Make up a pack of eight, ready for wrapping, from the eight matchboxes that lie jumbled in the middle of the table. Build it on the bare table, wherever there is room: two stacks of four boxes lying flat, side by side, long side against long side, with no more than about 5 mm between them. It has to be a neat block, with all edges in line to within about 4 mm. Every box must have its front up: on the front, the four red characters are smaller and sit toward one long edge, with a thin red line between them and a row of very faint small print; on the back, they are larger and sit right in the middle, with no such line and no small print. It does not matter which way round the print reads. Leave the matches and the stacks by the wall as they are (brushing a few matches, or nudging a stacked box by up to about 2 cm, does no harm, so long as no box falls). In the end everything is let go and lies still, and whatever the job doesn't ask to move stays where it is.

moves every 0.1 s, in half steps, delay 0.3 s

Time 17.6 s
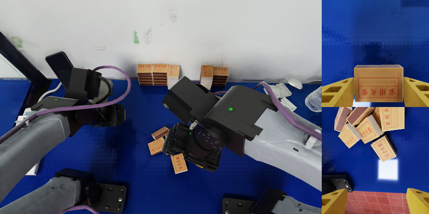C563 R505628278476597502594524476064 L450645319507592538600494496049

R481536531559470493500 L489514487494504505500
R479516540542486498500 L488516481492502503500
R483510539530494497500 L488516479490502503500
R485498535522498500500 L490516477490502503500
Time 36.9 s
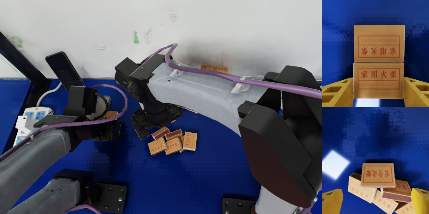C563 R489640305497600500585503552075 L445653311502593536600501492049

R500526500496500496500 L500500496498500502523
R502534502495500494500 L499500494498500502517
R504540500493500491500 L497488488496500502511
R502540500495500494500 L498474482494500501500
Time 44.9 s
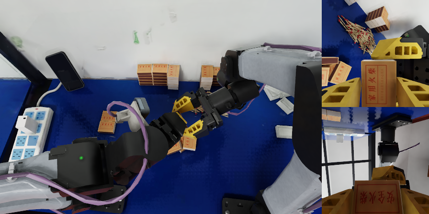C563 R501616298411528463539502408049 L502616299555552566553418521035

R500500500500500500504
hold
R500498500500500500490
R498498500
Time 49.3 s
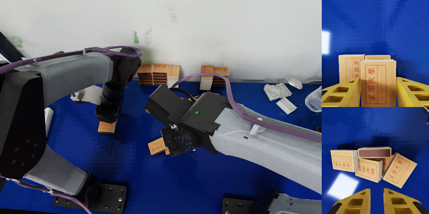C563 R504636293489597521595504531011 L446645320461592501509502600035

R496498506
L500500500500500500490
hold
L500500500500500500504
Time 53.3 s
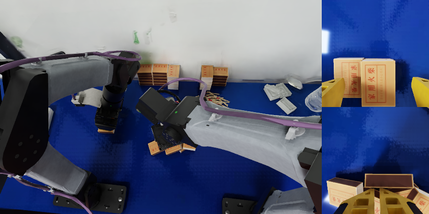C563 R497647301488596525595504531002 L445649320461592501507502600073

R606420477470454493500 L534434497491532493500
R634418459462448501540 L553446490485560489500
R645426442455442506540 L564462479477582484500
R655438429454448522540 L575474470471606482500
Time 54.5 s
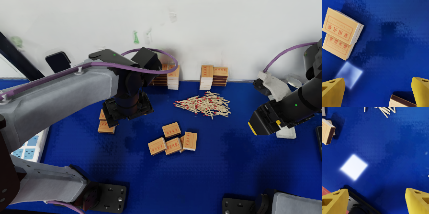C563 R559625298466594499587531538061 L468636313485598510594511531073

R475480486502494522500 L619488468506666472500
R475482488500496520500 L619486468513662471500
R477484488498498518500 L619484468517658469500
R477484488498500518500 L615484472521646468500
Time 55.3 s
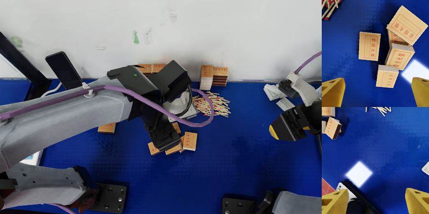C563 R564622295455589505583539541061 L496635302517598507534501406073

R494498497 L565528487501544488500
L553520494499526488500
L545514496499516488500
L540506497499510488500
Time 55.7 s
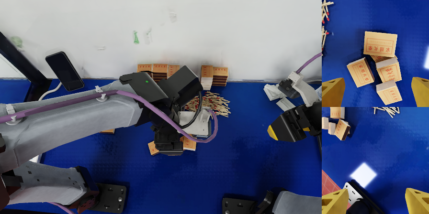C563 R562620294451587505580543541061 L504637298524597503492505400073

L539502495497508488500
L535502495497506490500
L535502495497506490500
L535502495497506490500
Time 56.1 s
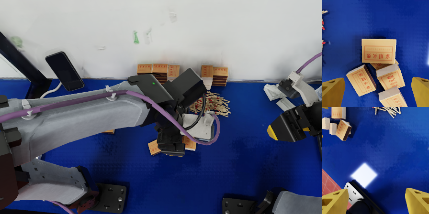C563 R561620294450587505580544541061 L506639299525597502486506401073

L535502495497506490500
L530500497497504490500
L522494502499502492500
L516492503501502494500
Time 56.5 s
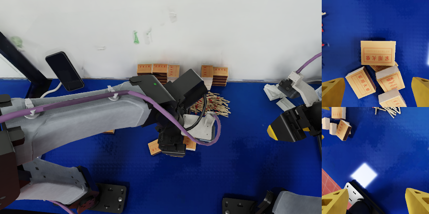C563 R561620294450587505580544541061 L507639298525597501485505401073

L510492503
L506496503
hold
hold
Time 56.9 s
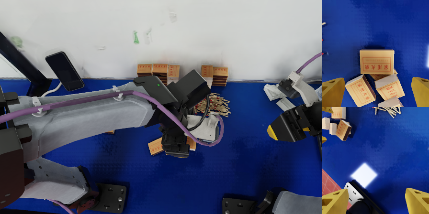C563 R561620294450587505580544541061 L510639298528596499483504401073

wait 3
L500506500
L504512500
L508524501500500504500
L510532503498500504500
L510536503497500506500
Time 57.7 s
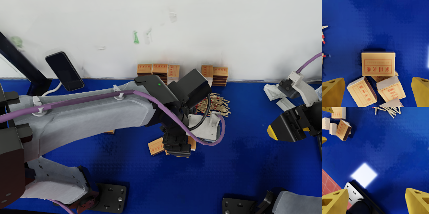C563 R561620294450587505580544541061 L511639298529596499483505402073

L510536503
L510530501500500504500
L508528503
L502524502500498504500
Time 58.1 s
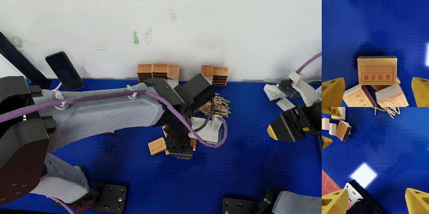C563 R562620294450587505580543541061 L512644297526597497482502402073

L500520502
L498514500
L496508500
L494508499500496504483
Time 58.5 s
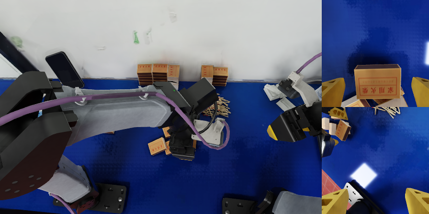C563 R562620294451587505580543541061 L514648297525597496480501402073

L492508499500496504483
L492508499500496504476
L492506499500496504485
L492504499497496506492
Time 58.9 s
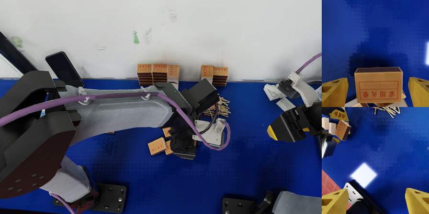C563 R562620294451587505580543541061 L514649297525597496480501402061

L490500497497496506493
L496482496497496508493
L503464494497496508494
L500446498497490506504
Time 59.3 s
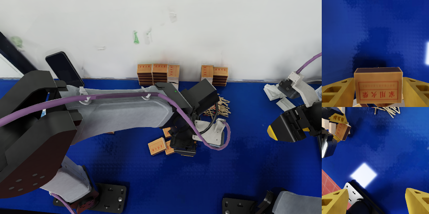C563 R562620294451587505580543541061 L514649297525597496480501402049

L490438499499482506490
L444448503499462508490
L409448508501446506504
L358460514501422506500
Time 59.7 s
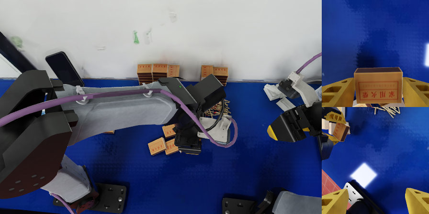C563 R562620294451587505580543541061 L517644298525597496482500402049

L318482517497402510500
L290502516495380512500
L284506512495370512500
L292506512497362508500
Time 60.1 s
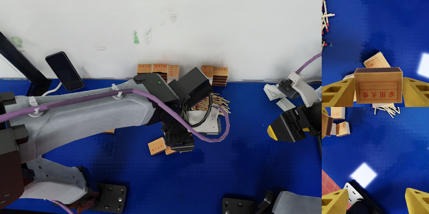C563 R562620294451587505580543541061 L506637299527596502508500400049

L302504513500358504500
L322516517502366504500
L340526520502378502500
L378538518500410504500
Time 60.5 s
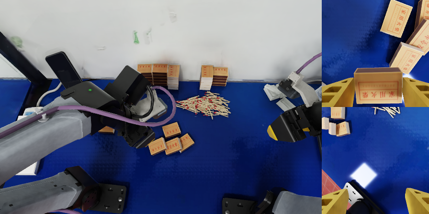C563 R562620294451587505580543541061 L475637304520597516568498427049

L408542520502438504500
L446534518504466504500
L467530515502482504490
L479518508504490504490
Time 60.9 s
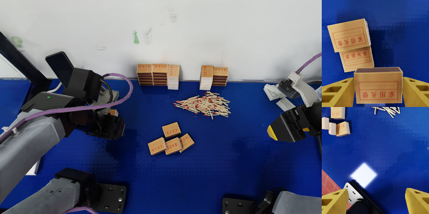C563 R562620294451587505580543541061 L451641307507597523598498479049

L483510507504494504504
L486506501504494504500
L486506499504494504500
L486506499502496504500
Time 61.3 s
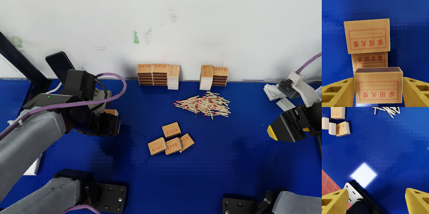C563 R562620294451587505580543541061 L447645309505597523599498488049

L486506499502496504500
L486504499502496504500
L490504499
L494500499
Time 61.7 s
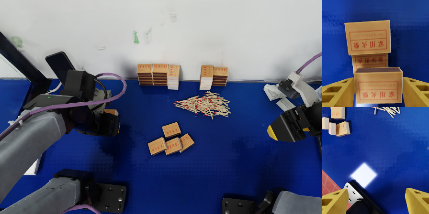C563 R562620294451587505580543541061 L447645309505597523599498489049

hold
L500496502
hold
hold
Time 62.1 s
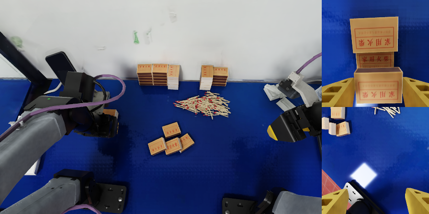C563 R562620294451587505580543541061 L446646309503597523600499490049

hold
L501500506502502500500
L501502514504502500500
L500508522
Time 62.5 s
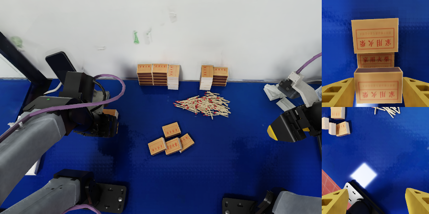C563 R562620294451587505580543541061 L446646309503597524600500490049

L500514526504504502500
L498518520
L499516514
L499512508
L498510504
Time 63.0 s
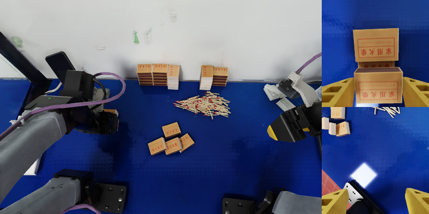C563 R562620294451587505580543541061 L446646312503596527600500490049

L498510500
L498510498494504501500
L500510498494504501500
L500510498494502501500
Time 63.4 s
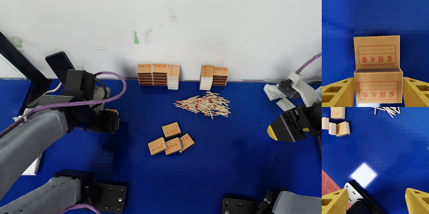C563 R562620294451587505580543541061 L445646314502596529599500490049

L500506500
hold
hold
hold
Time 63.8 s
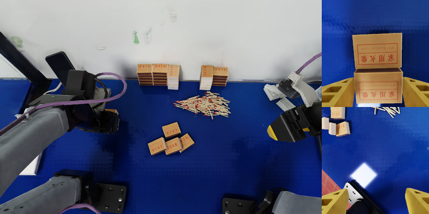C563 R562620294451587505580543541061 L445648313502596526599501489049

hold
hold
L502498502502500500514
L502496502502500500507
L502496498500500500523
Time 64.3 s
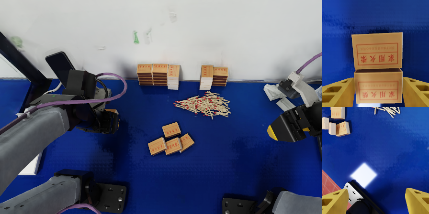C563 R562620294451587505580543541061 L445648313502597526599501489049

L500498496498500500517
L501484492498500500511
L501472486496500500500
L513452483496496498500
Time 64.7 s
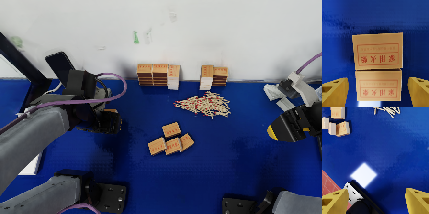C563 R562620294451587505580543541061 L445648313502597526599501489065

L525436484497490494500
L562440483497484488500
L592452478493478483500
L625472470488470481500
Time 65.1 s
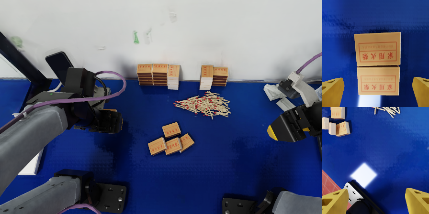C563 R562620294451587505580543541061 L446645313502597526599501489075

L641480470484460479500
L647488470482450480500
L647490472481440482500
L636494477483436489500
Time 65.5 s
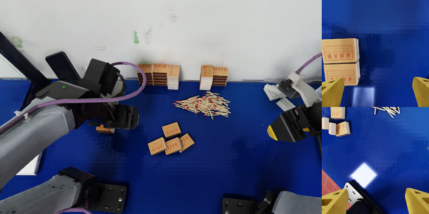C563 R562620294451587505580543541061 L463638312509596526599493490075

L626500485485436491500
L591514490486446499500
L563524493490458503500
L528522496492470505500
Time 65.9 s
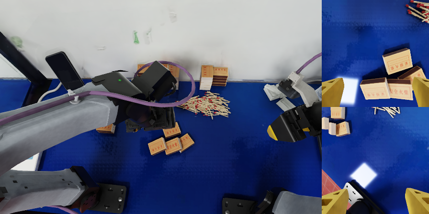C563 R562620294451587505580543541061 L486637308513597519599486504075

L512518499496480506500
L504508500498488504500
L504500500500492502500
L504496500500494502500
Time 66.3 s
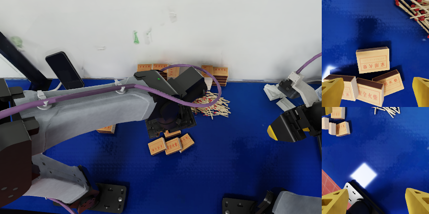C563 R562620294451587505580543541061 L498642307508599514596488525075

L504496500
L502496500
hold
hold
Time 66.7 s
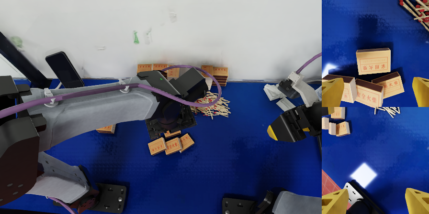C563 R562620294451587505580543541061 L499642307507599514595489528075

L498500496
L498500496
L496502496
L494500496
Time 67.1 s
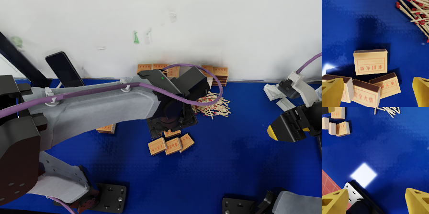C563 R562620294451587505580543541061 L499642307508599515595488529075

L494500496
L494500496
L496500498
hold
hold
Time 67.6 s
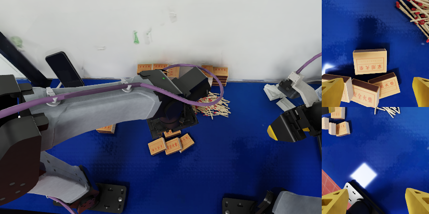C563 R562620294451587505580543541061 L500642307507599515595489530075

hold
hold
L500508502
L498514504498502502500
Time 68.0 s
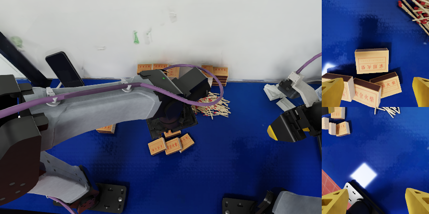C563 R562620294451587505580543541061 L499642307506599514595490530075

L495528508496502506500
L491538511495500508500
L493542513495502508500
L494540518496500506500
L498536520498500504500
L500532520
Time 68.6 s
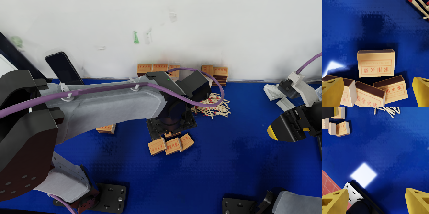C563 R562620294451587505580543541061 L498645306502599511595494530075

L504524518500502498500
L504518518
L503514516
L505508514
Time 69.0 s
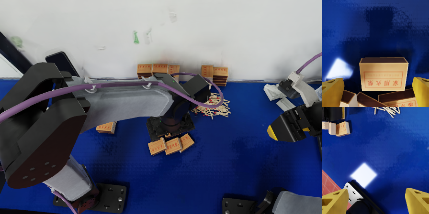C563 R562620294451587505580543541061 L497652307496600507595501530075

L505506512502502496480
L503506512502500496480
L503506512502500496476
L503504512502500496486
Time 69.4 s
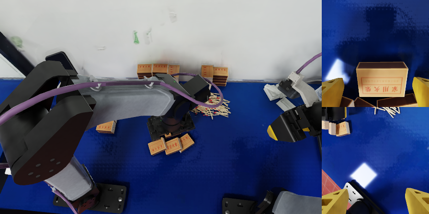C563 R562620294451587505580543541061 L497653307496600507595501530071

L499502508500502498492
L496500504500500500494
L496482502498502502494
R502500500 L496466498498502502494
